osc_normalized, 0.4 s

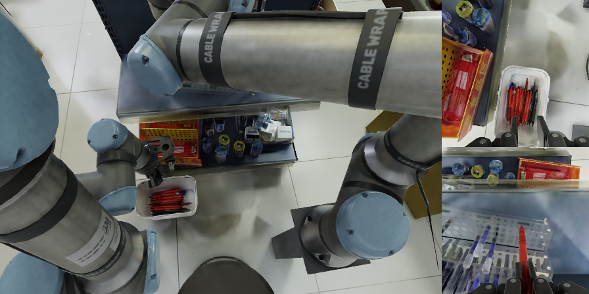R 491 8 755, 31 -2 -95, 5 100 -1, 9. L 269 134 484, 5 -15 -99, -99 -11 -4, 24. Camera -21 -15 1250, 41 -6 -91, -15 -99 0

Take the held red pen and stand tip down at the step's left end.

[0.173, -0.040, -0.040, -0.001, 0.002, 0.009, 1.00, -0.004, 0.035, -0.017, 0.022, 0.009, -0.015, 0.45]
